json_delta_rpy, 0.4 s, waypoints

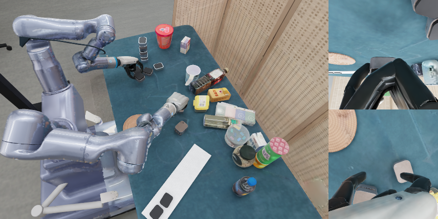R 457 -23 92, -12 20 -97, 75 66 4, 61, tips 8 88 128, -2 138 145, -13 80 91, -31 83 85, -46 81 73. L 346 246 84, 35 -59 -72, 86 51 0, 46, tips 13 93 120, 31 132 139, 33 73 86, 42 80 64, 58 79 56. Camera 252 -503 907, 17 50 -85, 95 -32 0

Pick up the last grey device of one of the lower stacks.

{"right": {"position": {"x": 23.1, "y": 22.9, "z": -27.4}, "rotation": {"roll": -12.9, "pitch": -10.6, "yaw": 8.7}, "grip": 0.66, "thumb": {"thumb_x": 0.0, "thumb_y": 0.3, "thumb_z": -0.3}, "index": {"index_x": 0.0, "index_y": -0.5, "index_z": 0.0}}, "left": {"position": {"x": -34.1, "y": 161.9, "z": -11.6}, "rotation": {"roll": 0.8, "pitch": 0.3, "yaw": -0.6}, "grip": 0.25, "thumb": {"thumb_x": 0.0, "thumb_y": -0.1, "thumb_z": 0.1}, "index": {"index_x": 0.0, "index_y": -0.6, "index_z": -0.1}}}
